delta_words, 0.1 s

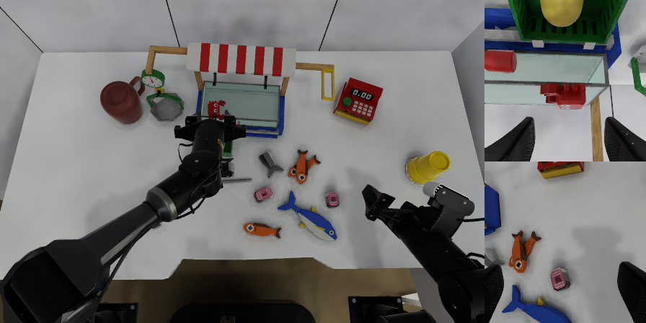R 283 589 115, -9 71 70, 89 37 -26, 90. L -64 629 312, -1 61 79, -100 0 -1, 53. Camera 757, 0 95 31, 100 0 0

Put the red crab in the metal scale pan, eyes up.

R right 0 close 1 L left 2 down 11 away 14 tipaway 0 open 1
